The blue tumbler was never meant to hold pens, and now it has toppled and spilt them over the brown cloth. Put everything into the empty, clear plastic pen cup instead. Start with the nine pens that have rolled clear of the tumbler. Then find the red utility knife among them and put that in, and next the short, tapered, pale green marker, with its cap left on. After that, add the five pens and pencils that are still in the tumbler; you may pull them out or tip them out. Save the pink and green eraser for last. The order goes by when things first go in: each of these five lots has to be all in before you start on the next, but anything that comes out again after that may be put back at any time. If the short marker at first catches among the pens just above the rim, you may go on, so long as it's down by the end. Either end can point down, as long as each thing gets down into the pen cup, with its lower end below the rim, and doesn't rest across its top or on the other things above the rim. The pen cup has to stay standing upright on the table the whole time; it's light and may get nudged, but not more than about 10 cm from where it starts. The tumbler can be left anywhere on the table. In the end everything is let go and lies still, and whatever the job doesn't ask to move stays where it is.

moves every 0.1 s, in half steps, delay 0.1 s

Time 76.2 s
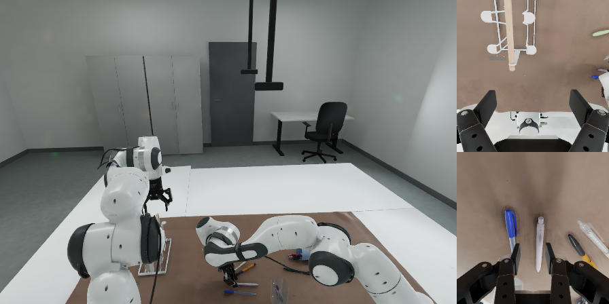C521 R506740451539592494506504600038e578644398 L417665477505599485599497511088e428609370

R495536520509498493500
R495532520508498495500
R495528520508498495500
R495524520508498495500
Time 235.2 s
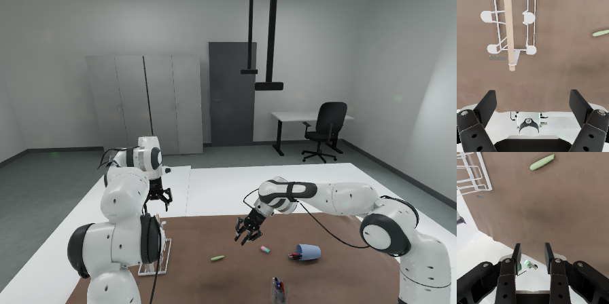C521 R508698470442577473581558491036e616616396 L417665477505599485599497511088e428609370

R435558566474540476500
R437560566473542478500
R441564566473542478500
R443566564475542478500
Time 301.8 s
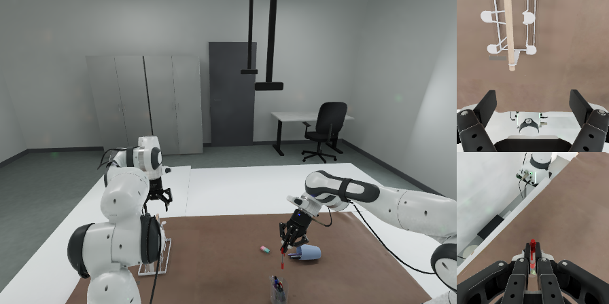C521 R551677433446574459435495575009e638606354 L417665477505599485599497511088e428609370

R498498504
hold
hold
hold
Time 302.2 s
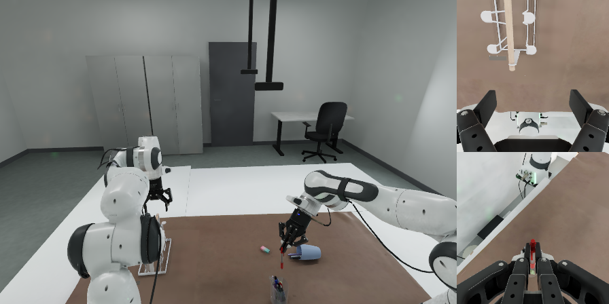C521 R550677434446573458435495575009e638606355 L417665477505599485599497511088e428609370

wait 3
R500514502498498502491
R499530508496498506491
R499556508496498506491
R500578506496500504491
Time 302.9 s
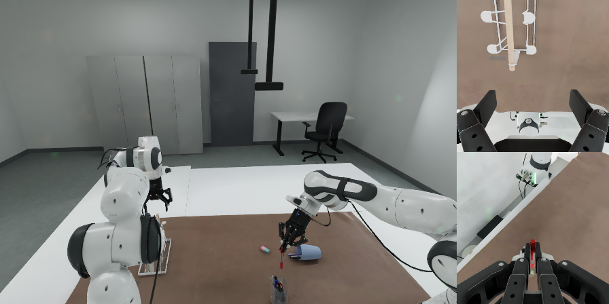C521 R550678434446573458434494575009e637606357 L417665477505599485599497511088e428609370

R500594502
R498600498
R497598492
R495592490
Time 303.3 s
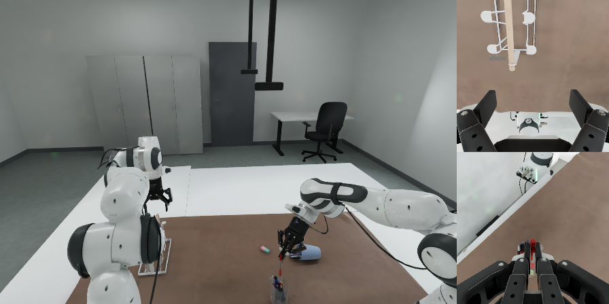C521 R551690436445571455433495574009e636606362 L417665477505599485599497511088e428609370

R495570490
R495562490
R495554490
R495550490
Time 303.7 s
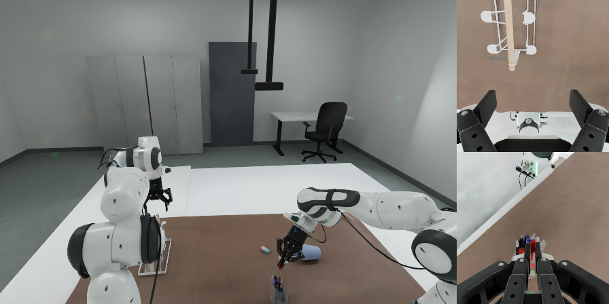C521 R550700436445571455434496575009e634606365 L417665477505599485599497511088e428609370

R495548490
R495540490
R495534492
R495532492
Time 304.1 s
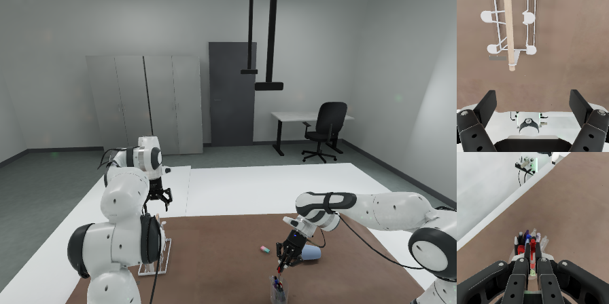C521 R550705435445571455434496575009e634606367 L417665477505599485599497511088e428609370

R495530492
R497532490
R497534490
R497528490
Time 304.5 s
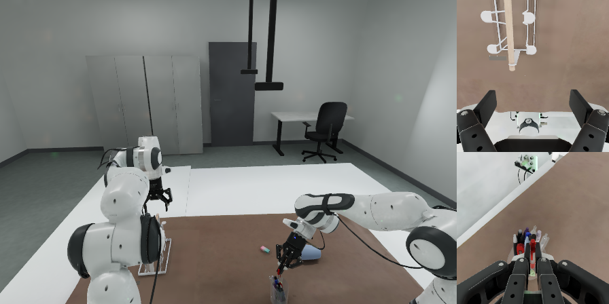C521 R550708435445571455434496575009e633606368 L417665477505599485599497511088e428609370

R495522490502500500514
R495516490502500500511
R495514492502502500511
R497512492
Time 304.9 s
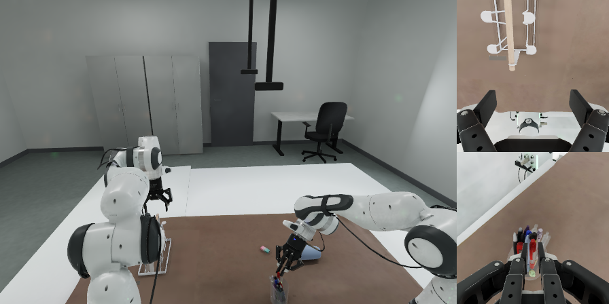C521 R550709435445570455434496575019e633606369 L417665477505599485599497511088e428609370

R497512492
R499510492
R501508492
R502502496
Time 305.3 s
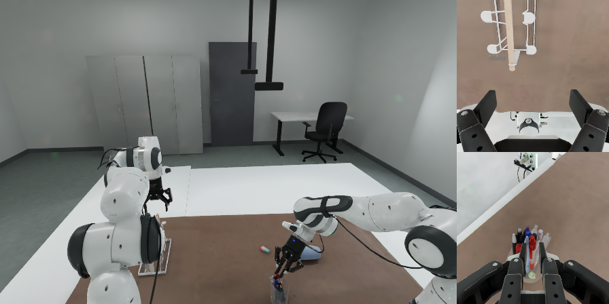C521 R549711434445571456434495575020e633606369 L417665477505599485599497511088e428609370

R504498498
R504494500
R502494500
R502494498
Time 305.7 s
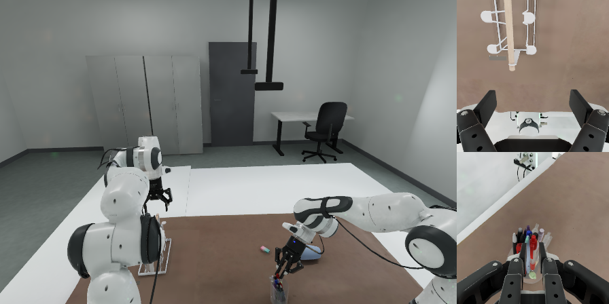C521 R549712434445571456434495575020e633606369 L417665477505599485599497511088e428609370

R500494498
R500494498
R500496498
R500496498
R502498496
hold
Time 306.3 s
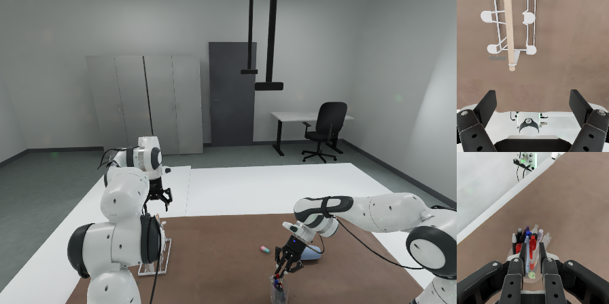C521 R549711435444571457434495575020e633606369 L417665477505599485599497511088e428609370

hold
hold
hold
hold
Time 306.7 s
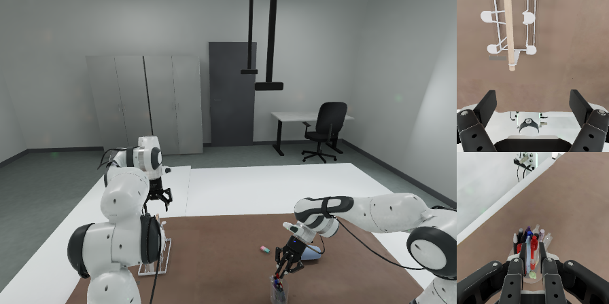C521 R549711434444571456434495575020e634606368 L417665477505599485599497511088e428609370

hold
R508478507
R515456513
R522440524501504484500
R530432536504506468500
R533444548507510452500
R532456556508510446500
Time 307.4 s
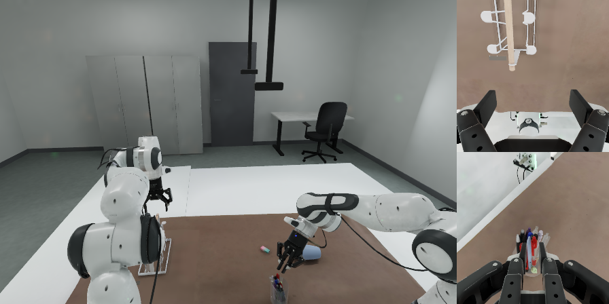C521 R552704436448574458436498577020e635606365 L417665477505599485599497511088e428609370

R532474566510512443500
R533488574508514442500
R534502589510514443500
R531512598510516443500
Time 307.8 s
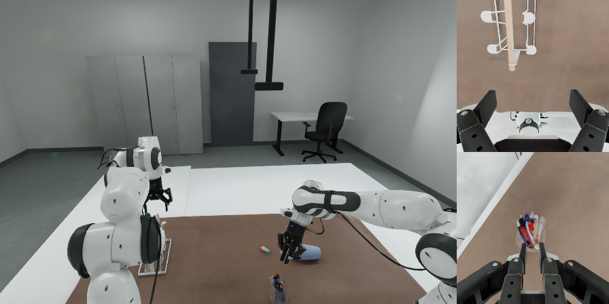C521 R556698442466588466443510582020e634606364 L417665477505599485599497511088e428609370

R528526610510516445500
R526534618508516444500
R524544620510516447500
R524548622510516449500
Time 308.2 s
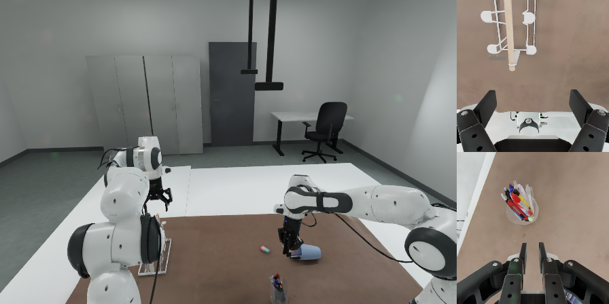C521 R562700453488596475455517587020e631606370 L417665477505599485599497511088e428609370

R513540599507512462500
R513542597508512464500
R517546601513512463500
R516540589512510467500
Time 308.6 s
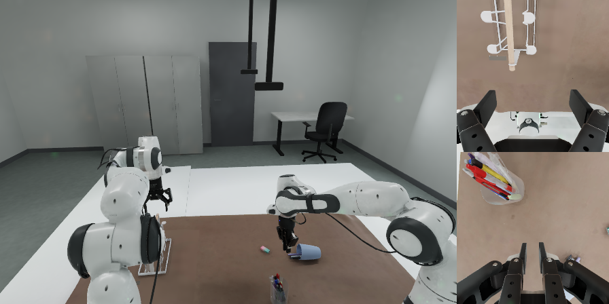C521 R565706465506598480465521591020e627609382 L417665477505599485599497511088e428609370

R512548591512512465500
R512554593515512461500
R508550585512510465500
R506560587514510465500
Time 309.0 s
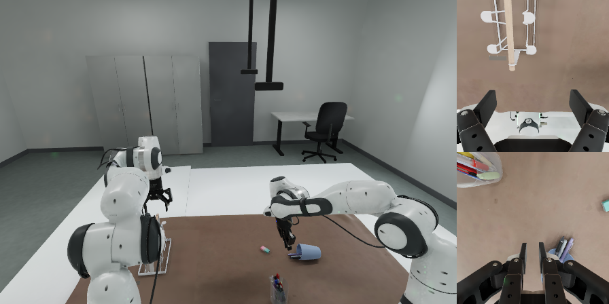C521 R570711474521597486474519595020e624612391 L417665477505599485599497511088e428609370

R508566591519512463500
R508558583516510467500
R508566583519512463500
R510572585521512461500
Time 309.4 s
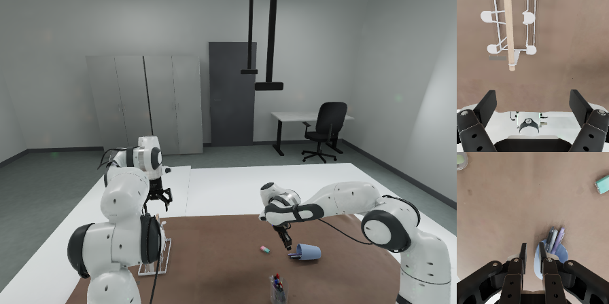C521 R572719482535593491483516597020e620617400 L417665477505599485599497511088e428609370

R505558573518510467500
R501566568520510467500
R502564564522510467500
R502558560522508467500
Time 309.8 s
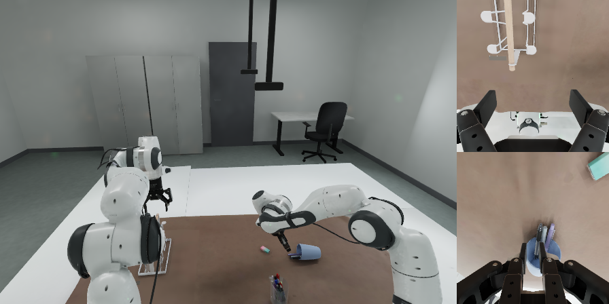C521 R574727488549587496491510599020e615622407 L417665477505599485599497511088e428609370

R496558552516506475500
R495554544511502483500
R495548542509500487500
R497540538509500489500
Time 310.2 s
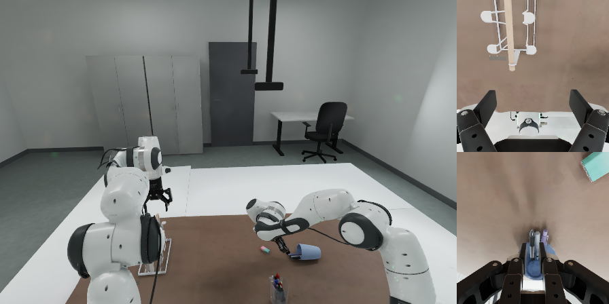C521 R575733491557582499495504600020e610627411 L417665477505599485599497511088e428609370

R496536536509500491500
R494534536509500491500
R494534536509498493500
R494536536509498493500
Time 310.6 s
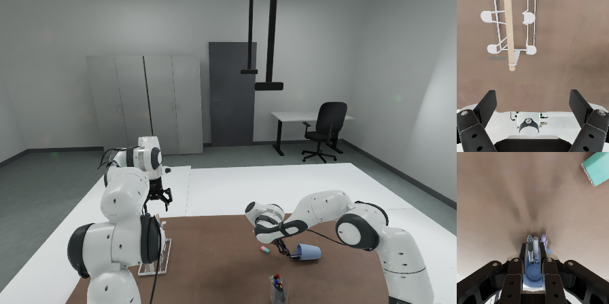C521 R576737492559581499496503600020e609629413 L417665477505599485599497511088e428609370

R492536534507498492500
R492530534506496494500
R490526535506496494500
R490522535506496494500
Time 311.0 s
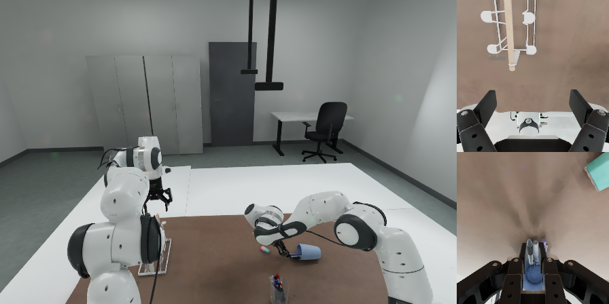C521 R576739492560580499497503600020e608630413 L417665477505599485599497511088e428609370

R490520535506496494500
R490520533506496494500
R492520534506496494500
R492520528506498496500
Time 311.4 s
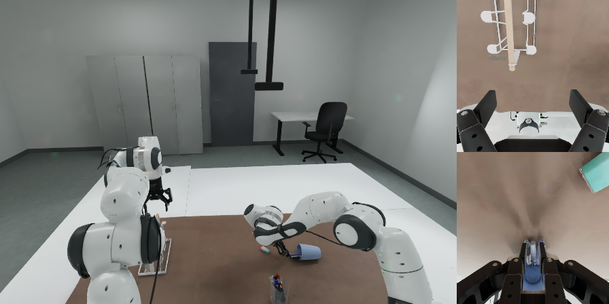C521 R576739493561580501496502600020e607631414 L417665477505599485599497511088e428609370

R493516518
R495510510
R498502504
R500496500
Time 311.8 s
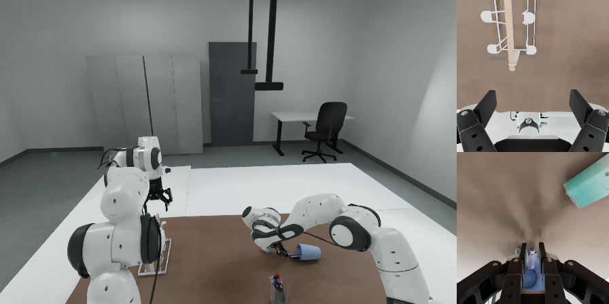C521 R575742496562579503495500600020e606634416 L417665477505599485599497511088e428609370

R502494498
R504494496
R504494496
R504494494
R504494494
R504494494
R504496494
R504496494
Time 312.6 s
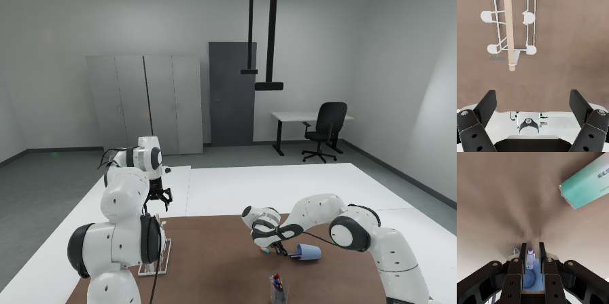C521 R574742497562579503496499600020e606634416 L417665477505599485599497511088e428609370

R504498494
R504500494
R504502494
R502502496
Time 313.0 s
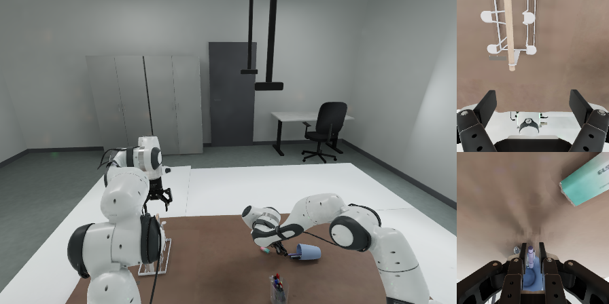C521 R575741496562579503495499600020e606634416 L417665477505599485599497511088e428609370

hold
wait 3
R504504500
R510508501
R514512499
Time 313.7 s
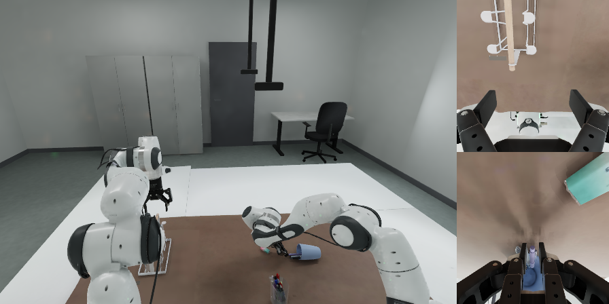C521 R575741496562578503495500600020e606634416 L417665477505599485599497511088e428609370

R512512499
R514510501
R514508501
R512506503
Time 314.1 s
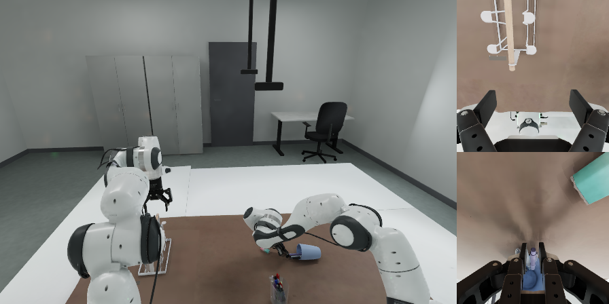C521 R577743496562578503495500600020e606633416 L417665477505599485599497511088e428609370

R508504503
R504502502
hold
hold
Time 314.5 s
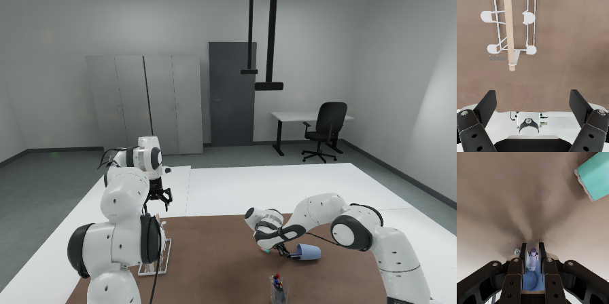C521 R578743496562579503496500600020e607633416 L417665477505599485599497511088e428609370

hold
hold
hold
hold
hold
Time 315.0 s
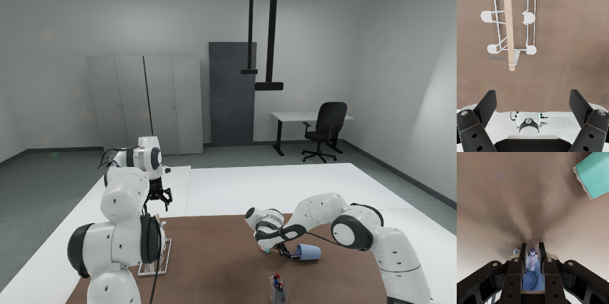C521 R578743496562579503495500600020e607633416 L417665477505599485599497511088e428609370

hold
hold
hold
R502500500498500500480
